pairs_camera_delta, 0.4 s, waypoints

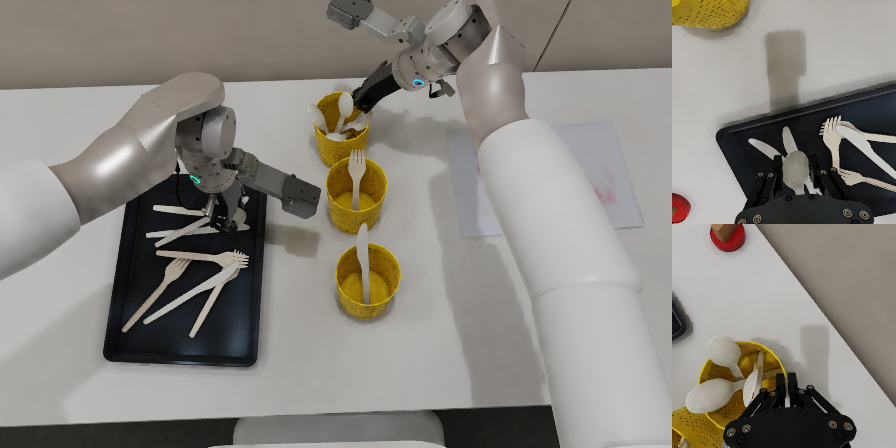R 32 -203 889, -47 8 88, 50 -79 34, 4. L -156 -13 853, 1 38 93, -21 91 -37, 28. Camera 852, 0 -38 -93

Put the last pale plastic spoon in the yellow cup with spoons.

R: position x=+0 y=+0 z=+0 rotation rx=-0.1 ry=+0.0 rz=+0.1 grip=-4 | L: position x=+57 y=-62 z=-75 rotation rx=+3.3 ry=+21.9 rz=-12.5 grip=-28
